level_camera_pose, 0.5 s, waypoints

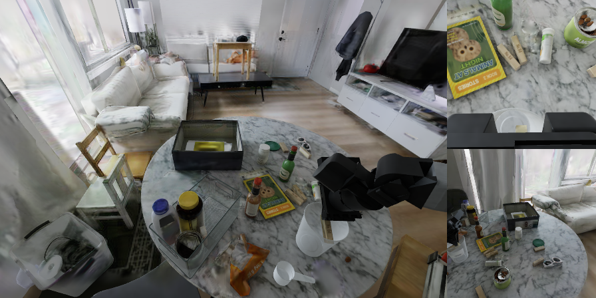R 307 457 279, 10 84 53, 100 -7 -6, 13. Camera 589, 2 62 79, 100 -3 0
R577614320510584553600493494013

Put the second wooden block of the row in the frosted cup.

R574624322504582557600500493000
